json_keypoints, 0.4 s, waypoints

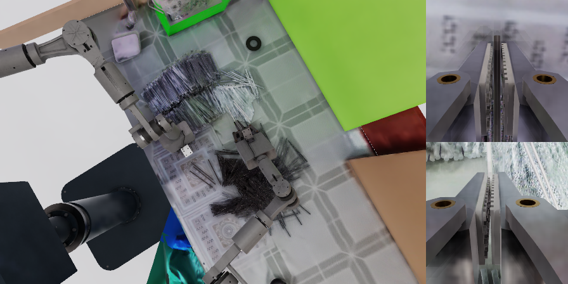R 623 -21 56, 9 70 -71, 99 -13 0, 2. L 425 16 23, 1 -14 -99, -100 0 -1, 5. Camera 466 -110 1049, 5 9 -99, 84 -54 -1
{"right": {"points": [611.8, -104.3, 141.4, 612.3, -19.4, 56.0, 633.6, -22.3, 55.9]}, "left": {"points": [424.6, 33.0, 142.0, 412.6, 15.8, 23.1, 438.0, 15.8, 23.3]}}

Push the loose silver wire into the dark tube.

{"right": {"points": [591.0, -112.9, 164.4, 590.9, -30.9, 76.3, 610.7, -33.3, 76.3]}, "left": {"points": [424.6, 32.9, 142.0, 415.3, 15.8, 23.1, 435.3, 15.8, 23.3]}}
